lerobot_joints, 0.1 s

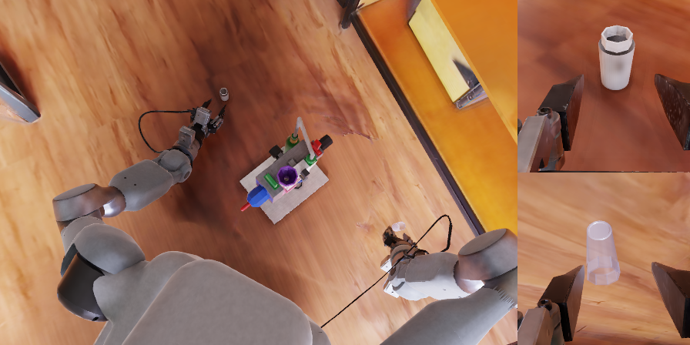R joints 20 63 -145 90 -30 -36 -3, 414 -321 75, 50 6 -86, -2 100 6, 50. L joints 56 -55 14 -54 -51 -24 -11, 529 370 50, 90 5 -43, 5 -100 0, 50. Camera 122 3 1427, 19 10 -98, 46 -89 0
{"right_j1.pos": 20.3, "right_j2.pos": 63.4, "right_j3.pos": -145.3, "right_j4.pos": 90.5, "right_j5.pos": -30.0, "right_j6.pos": -36.3, "right_j7.pos": -2.6, "right_grip.pos": 49, "left_j1.pos": 56.5, "left_j2.pos": -55.4, "left_j3.pos": 13.9, "left_j4.pos": -53.8, "left_j5.pos": -51.5, "left_j6.pos": -23.8, "left_j7.pos": -10.6, "left_grip.pos": 49}

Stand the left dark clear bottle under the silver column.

{"right_j1.pos": 19.3, "right_j2.pos": 64.0, "right_j3.pos": -146.5, "right_j4.pos": 89.6, "right_j5.pos": -31.5, "right_j6.pos": -38.4, "right_j7.pos": -3.2, "right_grip.pos": 49, "left_j1.pos": 56.3, "left_j2.pos": -55.4, "left_j3.pos": 14.0, "left_j4.pos": -53.7, "left_j5.pos": -51.4, "left_j6.pos": -23.7, "left_j7.pos": -10.4, "left_grip.pos": 49}
